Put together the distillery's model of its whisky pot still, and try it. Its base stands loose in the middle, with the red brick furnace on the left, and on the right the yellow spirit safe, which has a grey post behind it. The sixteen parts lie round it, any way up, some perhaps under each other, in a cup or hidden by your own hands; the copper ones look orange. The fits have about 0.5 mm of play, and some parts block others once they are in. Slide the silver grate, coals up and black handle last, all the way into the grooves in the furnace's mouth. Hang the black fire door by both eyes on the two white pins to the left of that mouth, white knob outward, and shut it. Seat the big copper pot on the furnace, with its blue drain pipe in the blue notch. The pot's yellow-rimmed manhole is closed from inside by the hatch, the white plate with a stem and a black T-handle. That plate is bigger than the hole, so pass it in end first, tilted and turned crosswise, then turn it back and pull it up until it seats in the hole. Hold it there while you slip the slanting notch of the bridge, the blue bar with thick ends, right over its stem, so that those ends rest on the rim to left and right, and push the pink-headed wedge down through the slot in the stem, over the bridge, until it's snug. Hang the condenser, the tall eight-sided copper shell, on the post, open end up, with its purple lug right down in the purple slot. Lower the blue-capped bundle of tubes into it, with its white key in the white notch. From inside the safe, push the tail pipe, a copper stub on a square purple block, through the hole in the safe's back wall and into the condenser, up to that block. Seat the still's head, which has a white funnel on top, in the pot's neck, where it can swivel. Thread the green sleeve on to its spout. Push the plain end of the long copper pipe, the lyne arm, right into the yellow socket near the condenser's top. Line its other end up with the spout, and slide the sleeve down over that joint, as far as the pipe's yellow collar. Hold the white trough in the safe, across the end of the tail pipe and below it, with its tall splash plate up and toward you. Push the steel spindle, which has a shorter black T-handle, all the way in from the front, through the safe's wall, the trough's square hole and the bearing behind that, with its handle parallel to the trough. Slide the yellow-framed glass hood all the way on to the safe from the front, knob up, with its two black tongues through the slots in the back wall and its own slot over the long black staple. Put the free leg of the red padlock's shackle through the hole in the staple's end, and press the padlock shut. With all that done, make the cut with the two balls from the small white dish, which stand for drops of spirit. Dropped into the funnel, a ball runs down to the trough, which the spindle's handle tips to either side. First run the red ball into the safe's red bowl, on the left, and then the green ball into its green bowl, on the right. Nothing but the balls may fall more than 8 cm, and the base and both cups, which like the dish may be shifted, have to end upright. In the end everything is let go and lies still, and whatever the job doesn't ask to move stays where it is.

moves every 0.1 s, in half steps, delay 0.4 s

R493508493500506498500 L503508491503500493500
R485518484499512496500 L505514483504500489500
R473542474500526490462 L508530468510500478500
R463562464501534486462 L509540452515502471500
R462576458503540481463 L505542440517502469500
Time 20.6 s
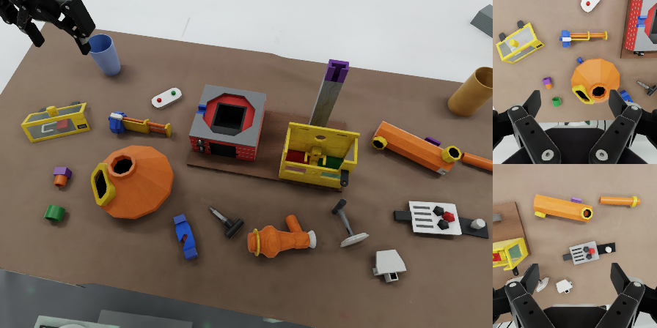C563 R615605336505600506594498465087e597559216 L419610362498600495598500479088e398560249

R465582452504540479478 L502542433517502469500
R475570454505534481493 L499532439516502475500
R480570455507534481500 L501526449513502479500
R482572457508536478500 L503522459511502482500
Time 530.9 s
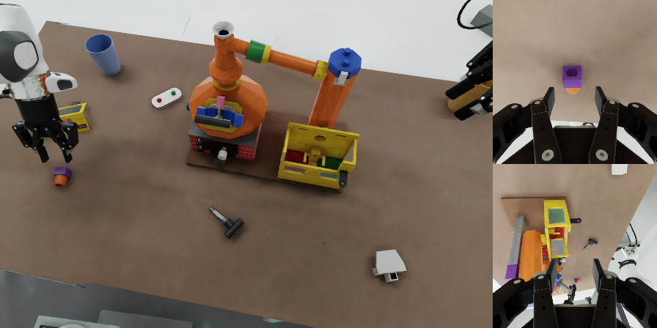C563 R586608331447585491488483402048e598561222 L384681341500586449600500498056e397567270

L494508503
L496502501
L496498501
L496496501
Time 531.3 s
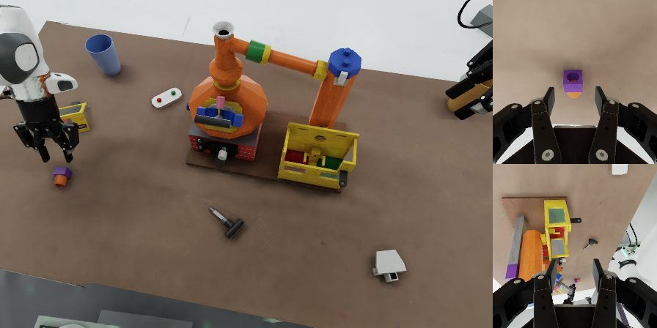C563 R586608331448585492488483402048e598561222 L383682342500587450600499498056e397568271

L498496500
L498496500
L500496500
L500496500
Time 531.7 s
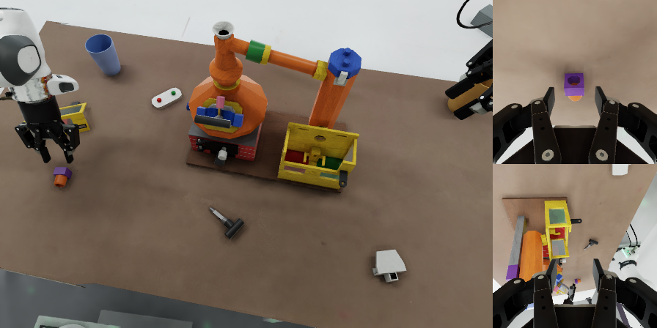C563 R586608331448585491488483402048e597561223 L383683343499587450600499497056e397568271

L502500498498498500500
L501506494
L500514490498496500500
L501524484
L501524484
L501526484
L501526486
L501524486
L501524486
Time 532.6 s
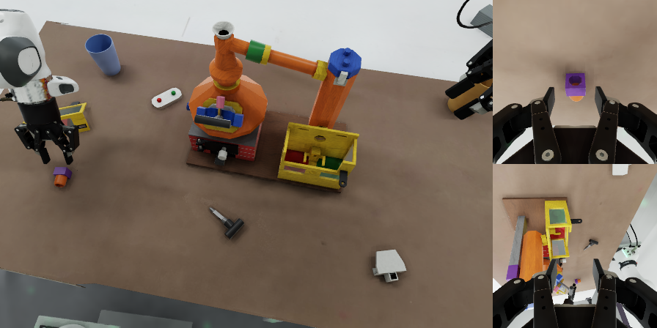C563 R586608332448585491488483402048e597561223 L382684342498586450600500497056e397568271

L501524486
L501524486
L502522487
L502516489
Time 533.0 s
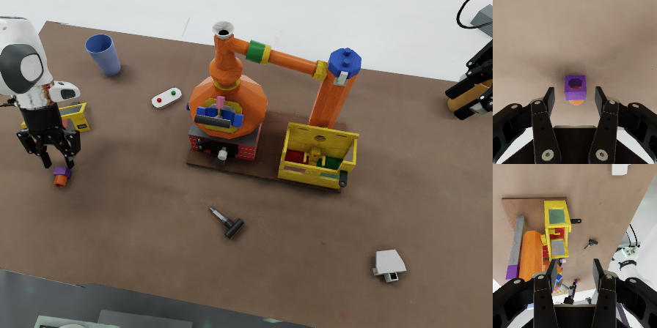C563 R586608331448585491488483402048e597561223 L382687340499586449600500497056e397568271

L503512493
L501508496
L501508496
L501508496
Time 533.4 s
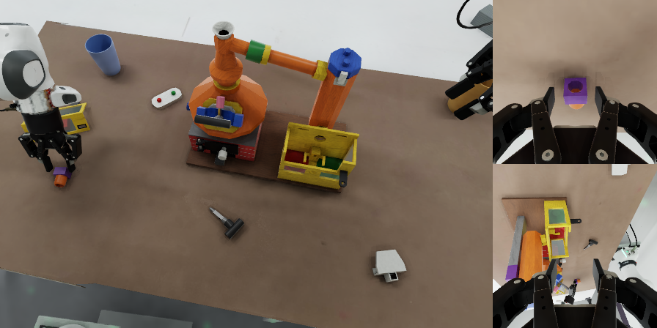C563 R586608331448585491488483402048e597561223 L382689339499586449600500497056e397568271

L501508496
L502506498
L502504500
hold
hold
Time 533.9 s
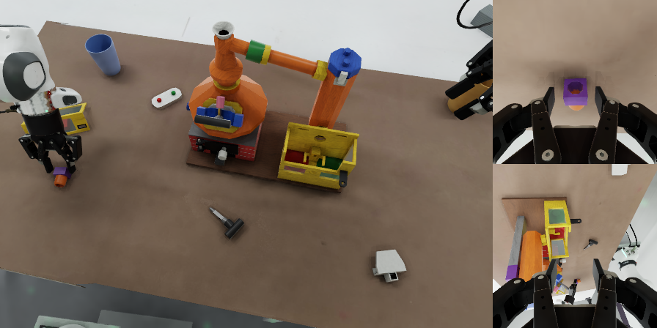C563 R586608331448585491488483402048e597561223 L382690338499586449600500497056e397568271

L502500502502498500460
L502498502502498500460
L504498499500498498460
L504498497500498498461
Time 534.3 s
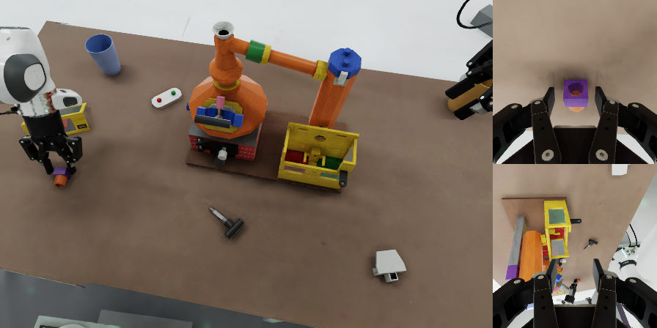C563 R586608331448585491488483402048e597561223 L382691338499586449600500498056e397568272

L504498497500498498470
L504498497500498498470
L504498497500500498470
L504498497
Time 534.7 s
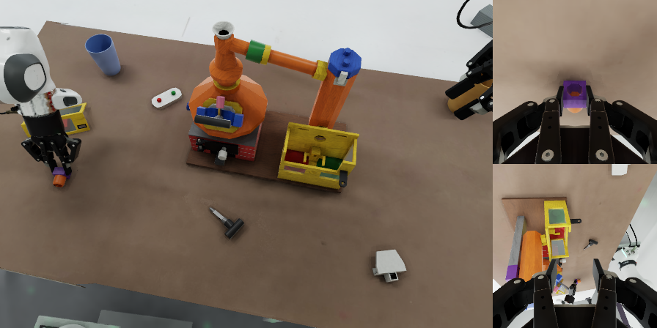C563 R586608331448585491488483402048e597561223 L382691338499586450600501498030e397568272

L504498497
L504498497
L504498497
L504498497
L504498497
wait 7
L500484498
L500468498502504500490
L500440500505510495490
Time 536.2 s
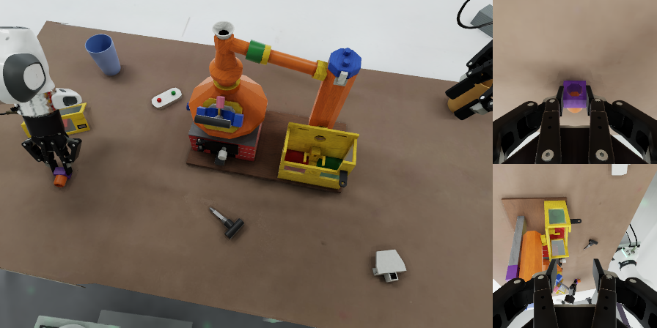C563 R586608331448585491488483402048e597561223 L383691338500586450600500499030e396568272

L500414502508518490490
L505390503514528485490
L509376503517536481490
L514372501519542480490
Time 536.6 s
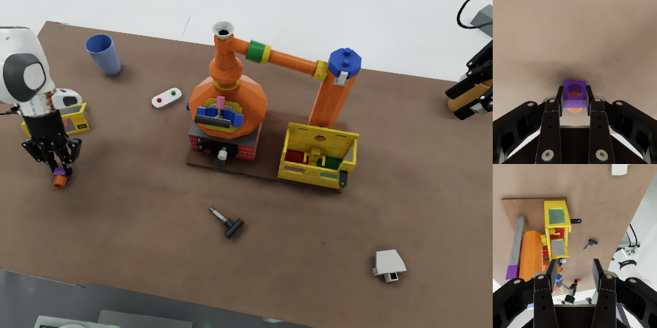C563 R586608331448585491488483402048e597561223 L383690338500586449600499498030e396568270

L518374501521544482490
L522378500521546484490
L526380499521548484490
L528384499522548486490
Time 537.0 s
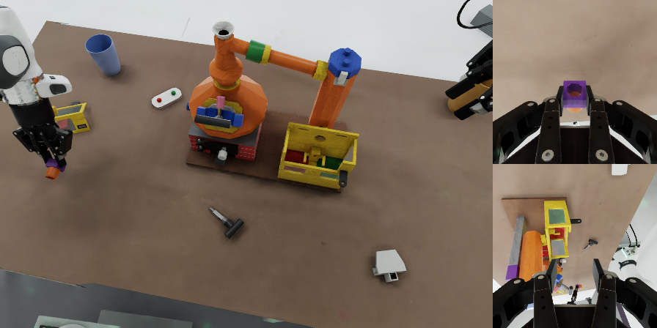C563 R586608331448585491488483402048e597561223 L385676338502589454598489484030e395564262

L530384499522548488490
L536388499521548490490
L543390500521550490490
L553398502521550490490
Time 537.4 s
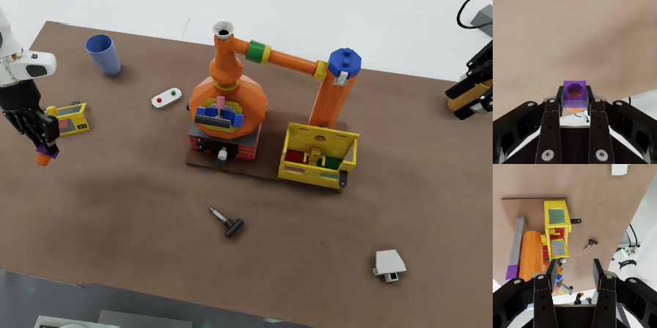C563 R586608331448585491488483402048e597561223 L390659338504593463590480461030e393560249

L564404503523550492490
L575416501523548492490
L585422499523548492490
L589434498521546492490
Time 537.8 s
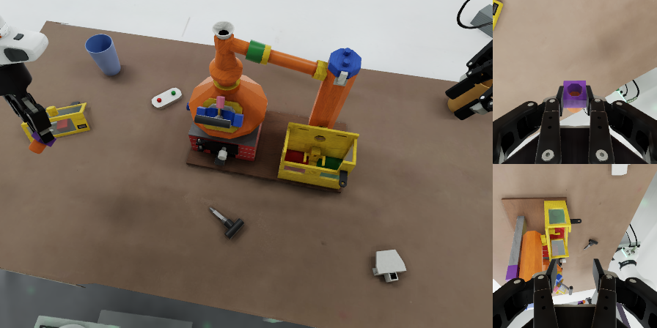C563 R586608331448585491488483402048e597561223 L398643338505596471575478438030e392559239

L587442500521544492490
L568456504517534495490
L569464508519532494490
L575468509522534496490
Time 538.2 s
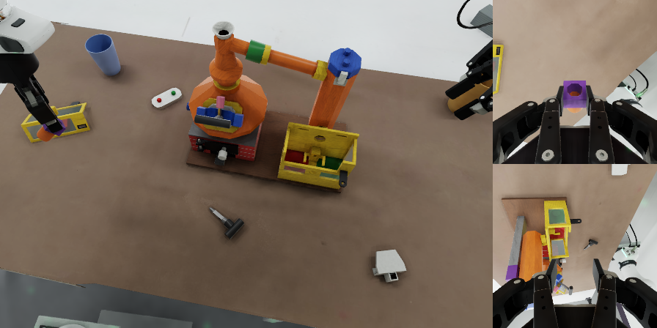C563 R586608331448585491488483402048e597561223 L410632337504598480555481419030e390559232

L567472508520530496490e509500480
L574472505520532496490e509502480
L578474504520534496490
L564478507520530496490
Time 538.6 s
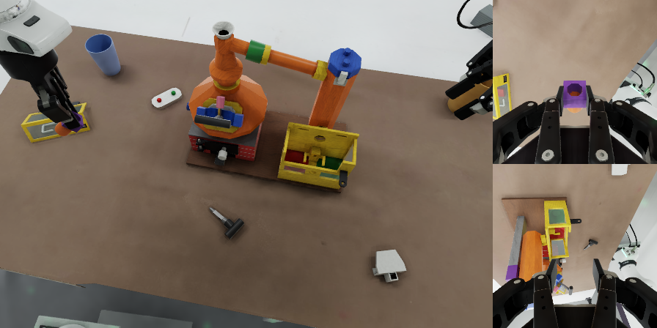C563 R586608331448585491488483402048e597561223 L422627336504599486537486408030e390559229

L570480506520532498490
L578480504522534498490
L569482502520530498490
L573484501520532498490
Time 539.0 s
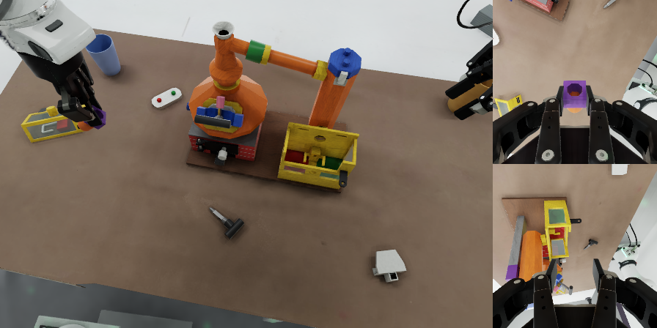C563 R586608331448585491488483402048e597561223 L434624336505600493520492402030e391559227

L577486500520536498490
L565488502518530501490
L572490503520532500490
L578492506523534502490
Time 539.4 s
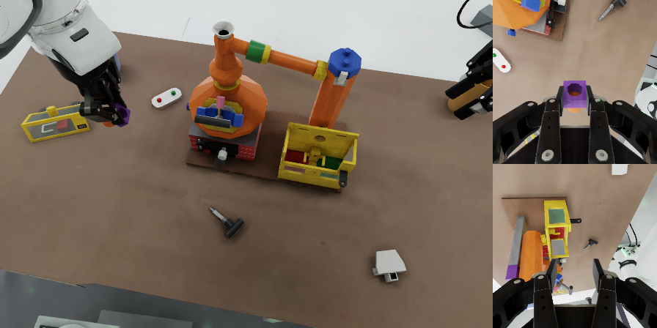C563 R586608331448585491488483402048e597561223 L445622335505600499503499400030e391559227

L567494508521530502490
L571496509521532504490
L575498513524536508490
L566498516522532508490
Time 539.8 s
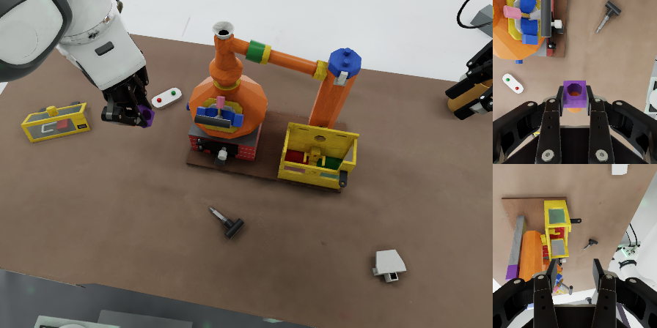C563 R586608331448585491488483402048e597561223 L457621334507600505485506401030e392559227

L574500517522534508490
L583502519522536510490
L573500523520530509490
L582500524522532510490
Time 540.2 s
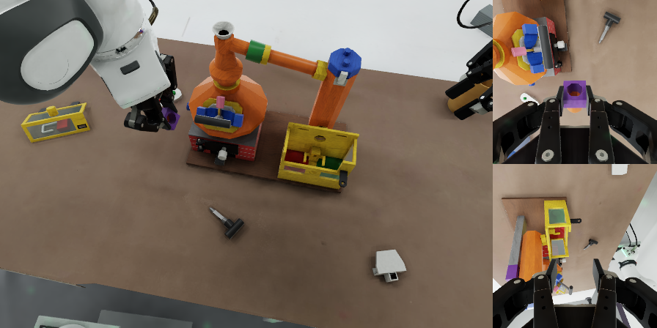C563 R586608331448585491488483402048e597561223 L468620332509599512469514406030e392559227

L588498525522536510490
L578496526522530508490
L586496525522532510490
L592498526523534512490
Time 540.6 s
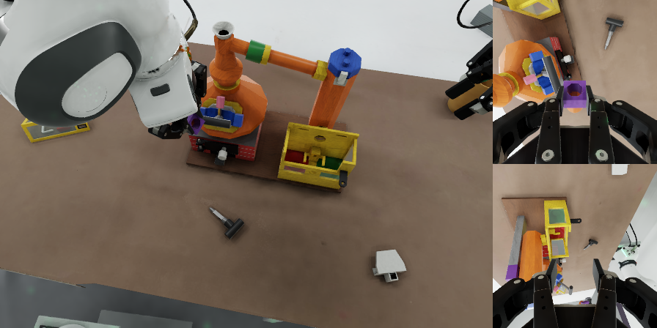C563 R586608331448585491488483402048e597561223 L479622331509598518453520414030e394559228

L584496525520532511490
L592498524520532511490
L596500525522536510490
L586500525520530511490
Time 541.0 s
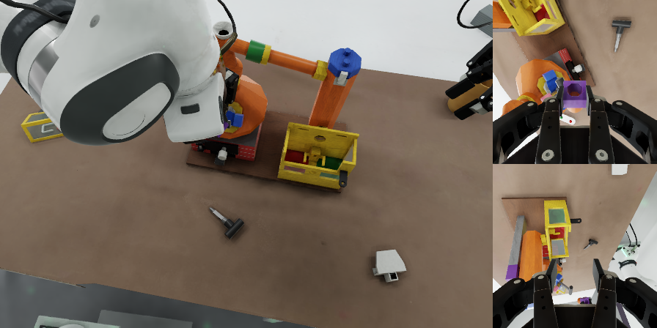C563 R586608331448585491488483402048e597561223 L490622331509597524439525425030e397559231

L592504524520532511490
L598506523523534512490
L588504525520530511490
L593512522521532513490
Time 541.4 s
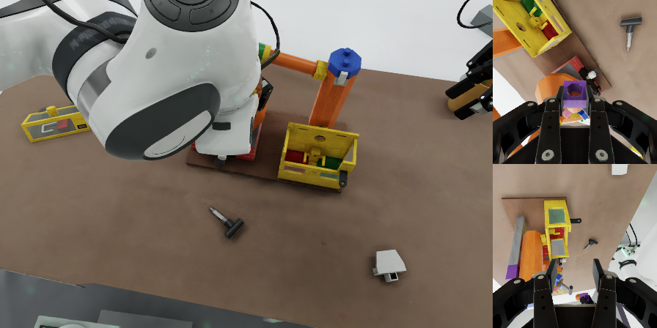C563 R586608331448585491488483402048e597561223 L501623330510595531426527439030e401559235

L600516523521534513490
L587514523518530511490
L591524522521532513490
L592532524523534514490
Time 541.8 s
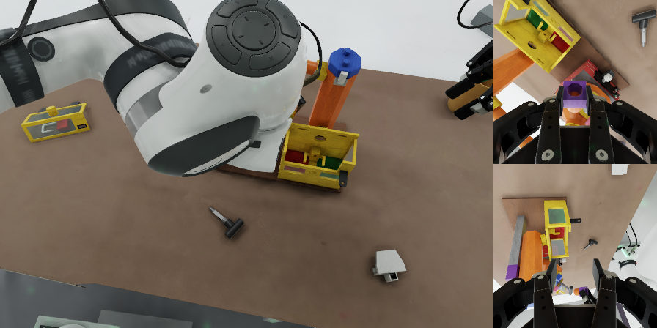C563 R586608331448585491488483402048e597561223 L512626330510593537416527454030e406560239

L580528524520530511490
L579540522519530513490
L578548524521534514490
L567540524518528511490
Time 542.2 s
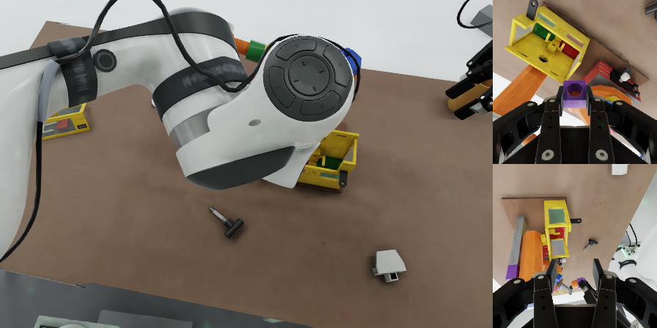C563 R586608331448585491488483402048e597561223 L523630330509590543408524470030e412561244

L567552522519530513490
L566558527519532515490
L553542525516524511490
L550546528516524509490
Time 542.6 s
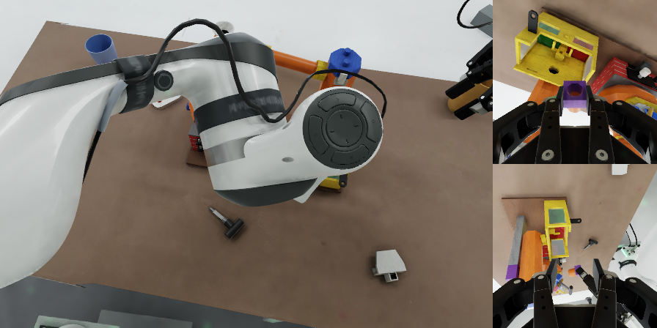C563 R586608331448585491488483402048e597561223 L530636330510587548403519485030e417563248

L547548532516526511490
L541550535518526511490
L535554534516524511490
L530550533514520510490
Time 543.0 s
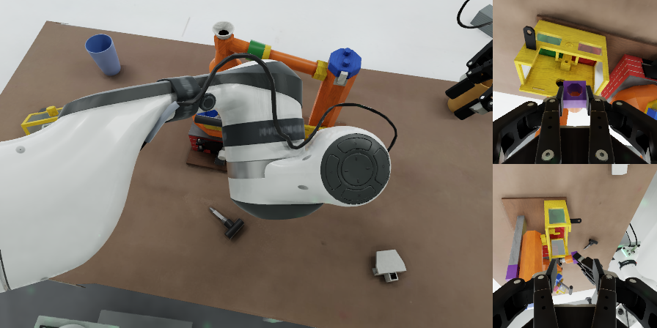C563 R586608331448585491488483402048e597561223 L537646331510584553401511501030e422566252

L526544532511516506490
L521526529509512503490
L521520527508508501490
L519516525506506499490
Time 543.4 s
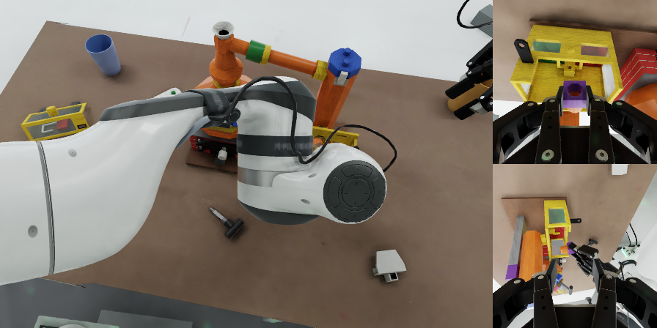C563 R586608331448585491488483402048e597561223 L540654333510581558401503513030e426568256

L518512523506504497490
L518512523506504497490
L519514525506504497490
L518516523506502497490
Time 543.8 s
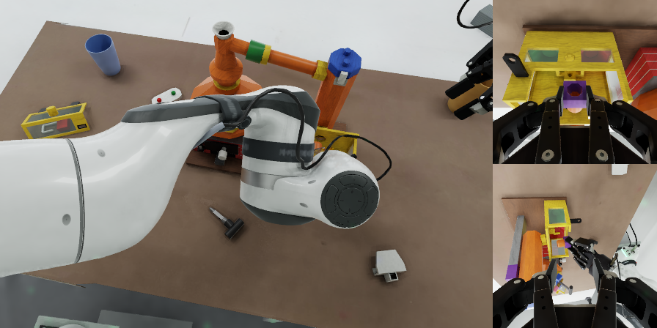C563 R586608331448585491488483402048e597561223 L541660335510580559402499518030e428570258

L520512521505502495490
L520512521505502495490
L520512523505500495490
L520508521505500495490
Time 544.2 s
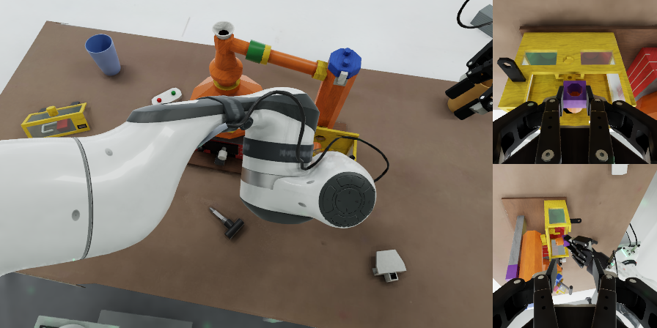C563 R586608331448585491488483402048e597561223 L541662336510580559402499519030e429570259

L520504519505500493490
L522500518505500493490
L520498519505500493490
L520498519505498493490
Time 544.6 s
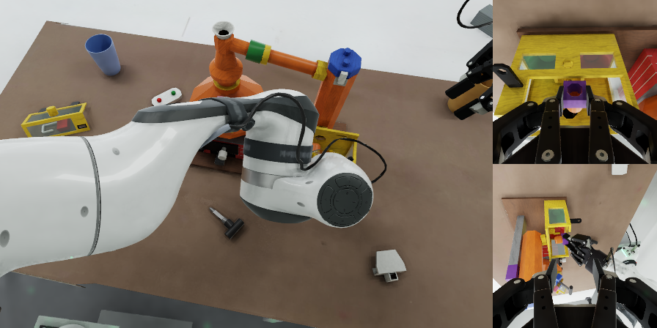C563 R586608331448585491488483402048e597561223 L541665336510580559402498520030e430571260

L520498519505498493490
L517500515503498495490
L514500512
L509500506
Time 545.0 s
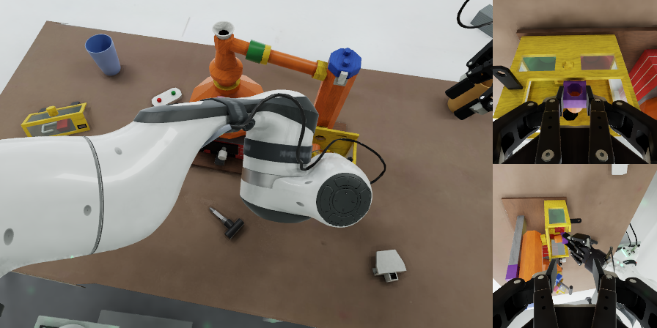C563 R586608331448585491488483402048e597561223 L541665337511580559402498520030e430571260

L507500503
L502498502
hold
L496498499
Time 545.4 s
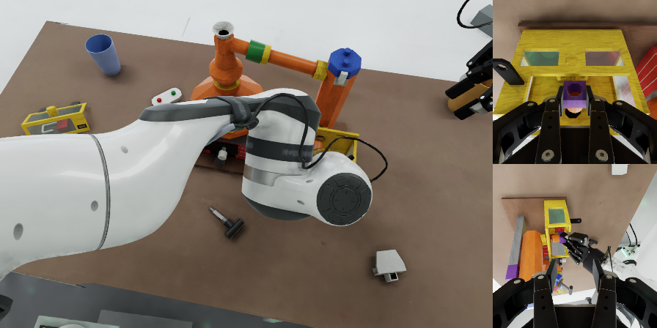C563 R586608331448585491488483402048e597561223 L543665338512579560402500520030e431572261

L496498499
L496498499
L496498501
L497498505
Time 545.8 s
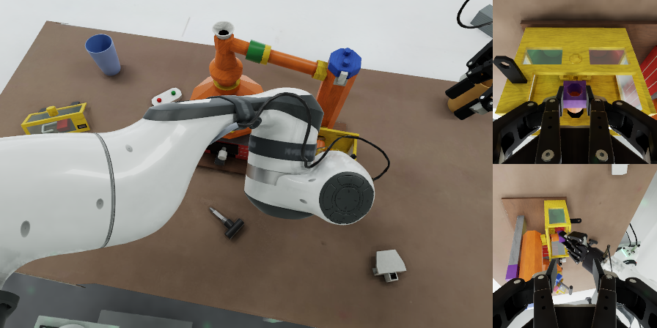C563 R586608331448585491488483402048e597561223 L544665339512579560402500519030e432573261

L497496507502502502490
L497496509
L499496506
L501498504
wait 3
L501498504
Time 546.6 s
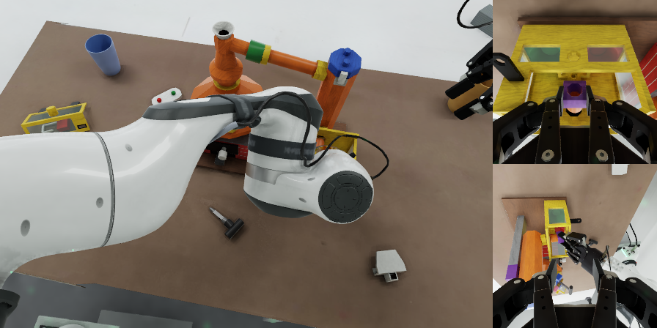C563 R586608331448585491488483402048e597561223 L544665340512578561402500520030e432573262

L501498506
L501498508
L502500510
L504500511
L504502513
L505502515
L505500517
L505500517
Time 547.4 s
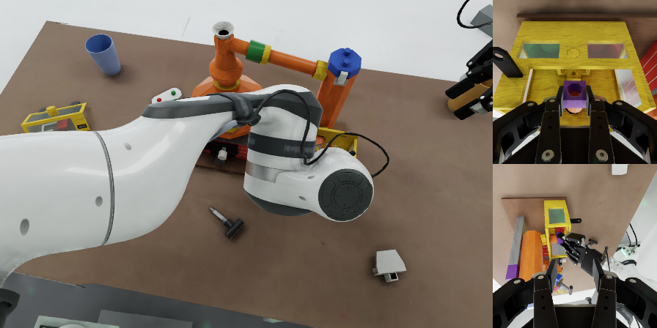C563 R586608331448585491488483402048e597561223 L544664341512578561402500519030e432573262

L503500516
L500500512
L500498510
L499500506
